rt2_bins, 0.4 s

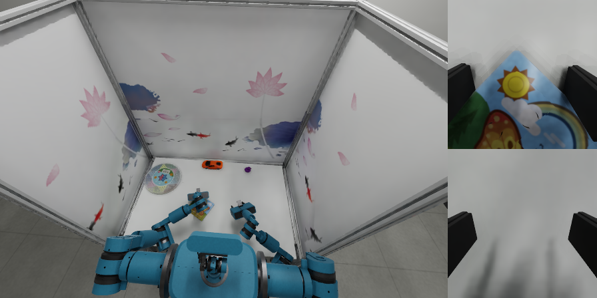R 440 -100 86, 60 26 -76, 41 -91 1, 72. L 519 185 16, 42 10 -90, 23 -97 0, 72. Camera -83 -29 1294, 65 4 -76, 8 -100 1

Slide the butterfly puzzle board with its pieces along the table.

0 128 128 128 128 128 128 0 123 127 128 128 128 128 0
